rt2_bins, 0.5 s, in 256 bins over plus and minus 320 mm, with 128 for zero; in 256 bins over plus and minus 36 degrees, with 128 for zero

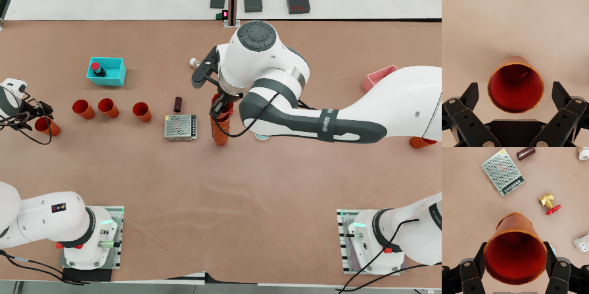R 348 39 333, 12 21 -97, 85 -53 -1, 68. L 396 777 81, 3 2 -100, 54 -84 0, 88. Camera -39 29 1061, 32 2 -95, 1 -100 -1

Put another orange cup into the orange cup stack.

0 128 127 125 129 127 128 175 128 128 123 128 128 128 0
